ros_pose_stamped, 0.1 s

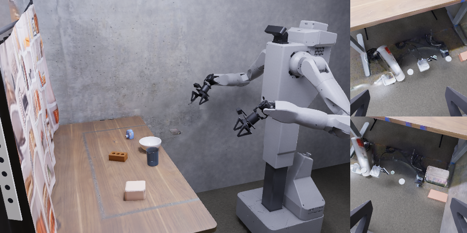R 531 -334 212, 68 23 -69, 31 -95 0, 89. L 541 280 213, 69 -22 -69, -32 -95 -1, 89. Base. Head 0 54. Camera 1429 1704 905, -32 -88 -34, -94 34 0
right_pose: {position: {x: 0.5306, y: -0.3342, z: 0.2119}, orientation: {x: -0.909, y: -0.145, z: -0.387, w: 0.063}}
right_gripper: {position: 0.0894}
left_pose: {position: {x: 0.5406, y: 0.2802, z: 0.2131}, orientation: {x: 0.907, y: -0.149, z: 0.390, w: 0.057}}
left_gripper: {position: 0.0891}
base: {forward: 0.0000, left: 0.0000, turn_left: 0.000}
head: {pan: 0.000, tilt: 0.948}

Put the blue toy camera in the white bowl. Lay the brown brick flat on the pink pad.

right_pose: {position: {x: 0.5306, y: -0.3341, z: 0.2121}, orientation: {x: -0.908, y: -0.145, z: -0.387, w: 0.063}}
left_pose: {position: {x: 0.5406, y: 0.2803, z: 0.2132}, orientation: {x: 0.907, y: -0.150, z: 0.390, w: 0.057}}
base: {forward: 0.0103, left: 0.0010, turn_left: 0.000}
